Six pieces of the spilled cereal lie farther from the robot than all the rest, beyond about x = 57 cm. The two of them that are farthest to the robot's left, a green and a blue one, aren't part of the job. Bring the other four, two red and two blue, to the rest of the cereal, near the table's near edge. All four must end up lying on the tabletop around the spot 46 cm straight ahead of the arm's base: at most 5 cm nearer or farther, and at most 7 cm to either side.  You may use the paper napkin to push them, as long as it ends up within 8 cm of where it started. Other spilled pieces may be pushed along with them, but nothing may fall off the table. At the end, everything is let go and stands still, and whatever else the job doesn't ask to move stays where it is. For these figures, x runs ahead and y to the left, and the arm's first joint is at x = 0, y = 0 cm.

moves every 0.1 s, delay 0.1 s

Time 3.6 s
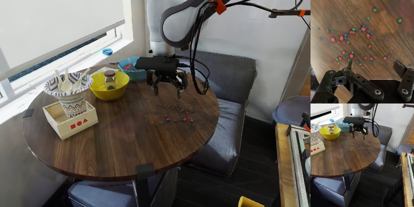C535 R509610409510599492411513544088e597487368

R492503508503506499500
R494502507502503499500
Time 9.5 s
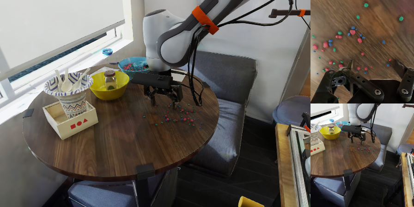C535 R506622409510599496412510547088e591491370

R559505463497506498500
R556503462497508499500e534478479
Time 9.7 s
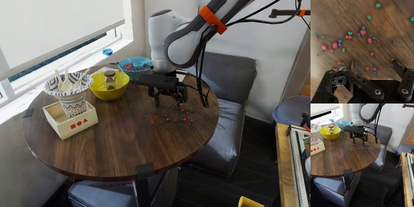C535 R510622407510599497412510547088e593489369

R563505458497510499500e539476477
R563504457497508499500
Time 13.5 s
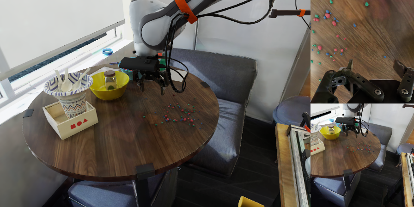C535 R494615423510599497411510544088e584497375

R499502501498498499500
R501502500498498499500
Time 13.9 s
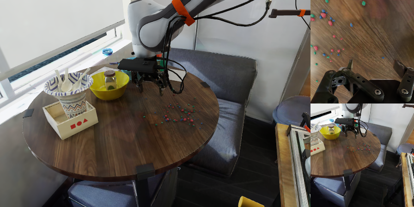C535 R493616423510599496411511544088e583499376

R500500500
hold
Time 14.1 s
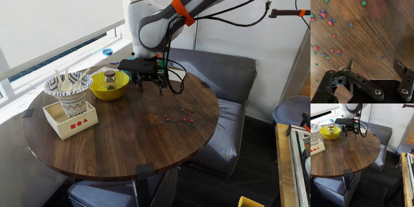C535 R493616423510599496411511544088e583499376

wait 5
R499502498500504500500
R499504496499509500500
R499505496499508500500
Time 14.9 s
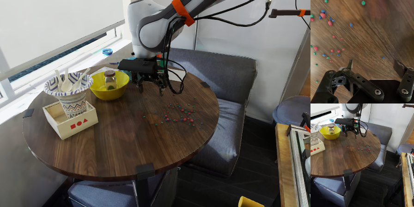C535 R493616423510599496412511546088e583499376

R498507495498510500500
R498508493498512500500
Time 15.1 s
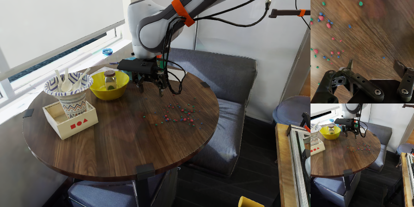C535 R493617423511599496414511549088e583499376

R497507494498510501500
R496508493497511501500
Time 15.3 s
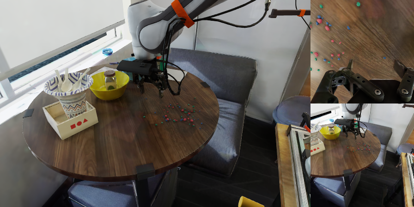C535 R493618423511599496416512554088e582499377

R496509493497513501500
R496508494497511501500
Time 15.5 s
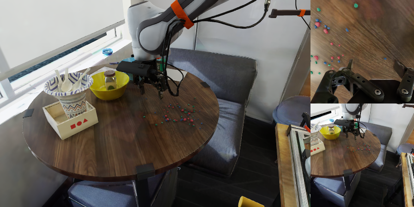C535 R493619422511599496419512558088e582500377

R496509495497507502500
R496509495497504502500
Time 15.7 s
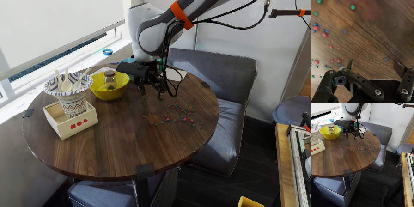C535 R494620422511599495422512562088e582500377

R496508496497503502500
R496507495497502502500
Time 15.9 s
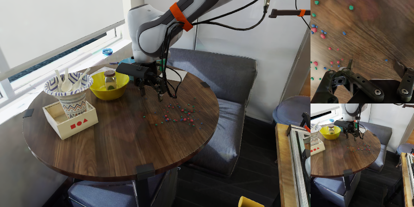C535 R493621422511599495423512562088e581500377

R496507495497502502500
R496507495497502502500
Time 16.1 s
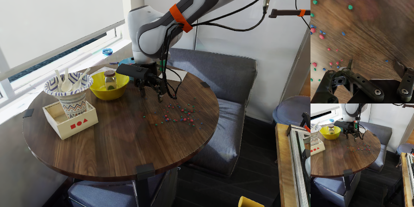C535 R493622422511599495423512563088e581501377

R497507495497502502500
R500500500500500500500
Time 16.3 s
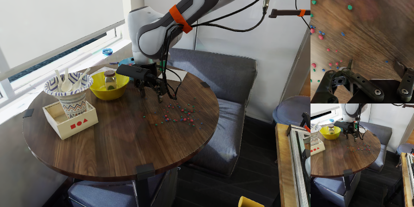C535 R493622422511599495423512563088e581501377

hold
hold
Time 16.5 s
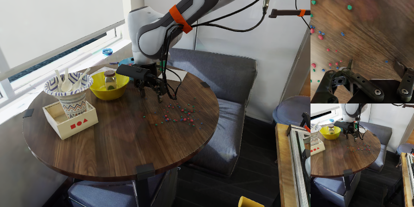C535 R493622422511599495423512563088e581501377

hold
hold
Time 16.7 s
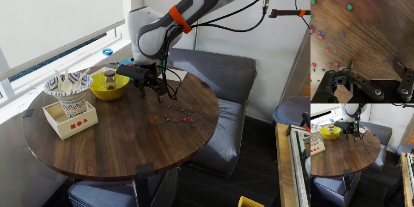C535 R493622422511599495423512563088e581501377

hold
hold
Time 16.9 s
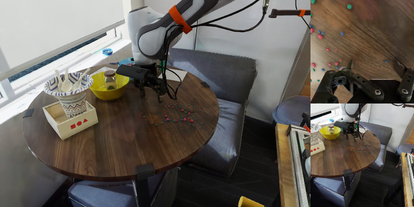C535 R493622422511599495423512563088e580501377

hold
R499500498
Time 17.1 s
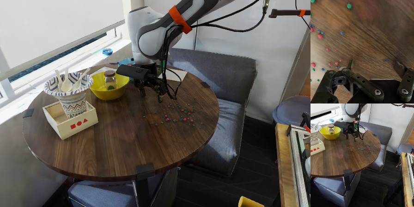C535 R493622423511599496423512563088e580501377

R499500498
R502501493497506501500
R504501488496511502500
R509502483496511502500
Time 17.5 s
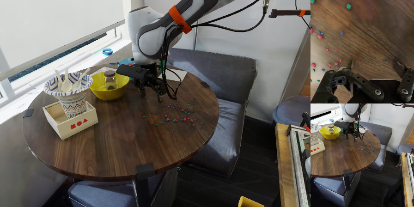C535 R493622422511599495424512564088e580501377

R516503479497509501500
R522503472498510501500
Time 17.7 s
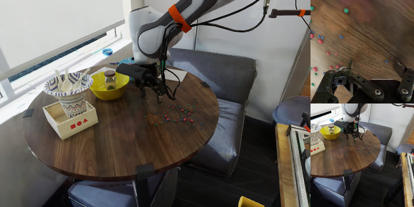C535 R493622422509599493428512568088e581501376

R527503467498513500500
R530504462498514500500
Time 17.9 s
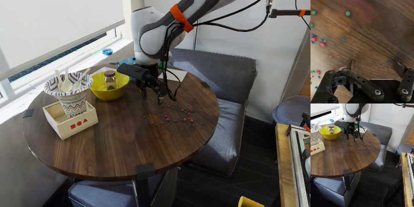C535 R494622419508599492431511571088e582499376

R531503461498513499500
R532504462499508499500
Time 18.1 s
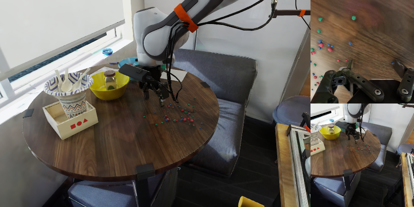C535 R496622416507599491436511576088e584497374

R533502464499504499500
R539504460499500499500e524477482
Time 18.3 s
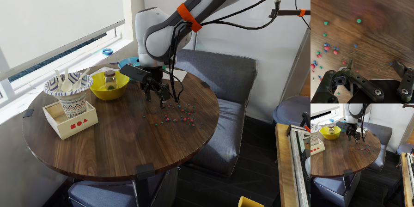C535 R497622414507599491437511577088e585496373

R544501456499497499500
R548499458498490499500
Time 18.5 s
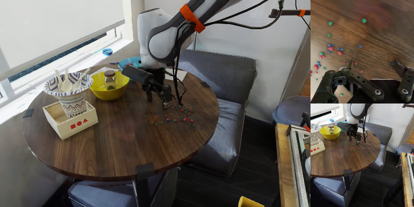C535 R500622411507599492437511577088e586494371

R546501465498485499500
R544500473499480500500
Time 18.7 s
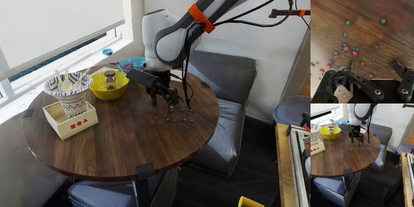C535 R505622405508599491434512574088e590491369

R543498479499476500500
R544500482500476500500
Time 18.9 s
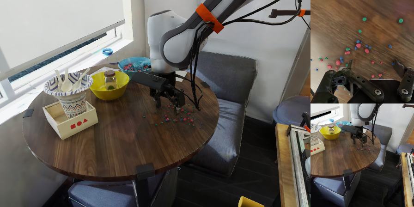C535 R509622402509599491427512568088e592489367

R544502484500477500500
R544503486501480500500
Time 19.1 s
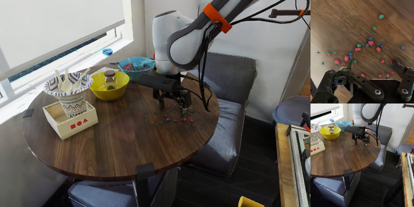C535 R514622400510599491420513559088e595487366

R545505486501483500500
R545504486501486499500
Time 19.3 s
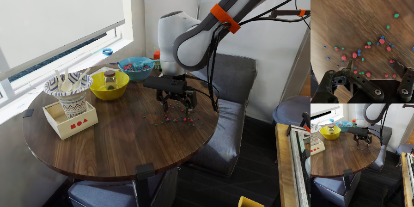C535 R518622398509599492415512552088e598485364

R546504486501489499500
R546503485501491498500
